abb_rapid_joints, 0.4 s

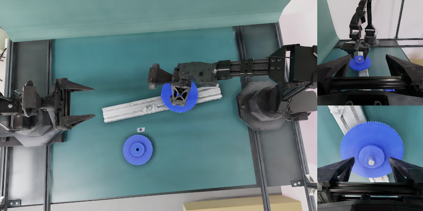R joints -12 8 23 1 58 -1, 73 -116 85, 0 2 -100, 98 -21 0, 74. L joints 0 -52 68 0 -15 0, -2 172 306, 1 -100 -2, -100 -1 -1, 73. Camera -172 -28 989, 21 -1 -98, -7 -100 -1
T_ROB_R: MoveAbsJ [-12.2,7.5,23.2,1.1,58.5,-0.8], vmax, fine, tool0;
T_ROB_R: g_MoveTo 73.8;
T_ROB_L: MoveAbsJ [0.0,-52.1,67.6,0.1,-14.8,0.5], vmax, fine, tool0;
T_ROB_L: g_MoveTo 73.4;

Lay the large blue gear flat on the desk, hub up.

T_ROB_R: MoveAbsJ [-12.2,9.4,24.8,1.0,56.5,-0.6], vmax, fine, tool0;
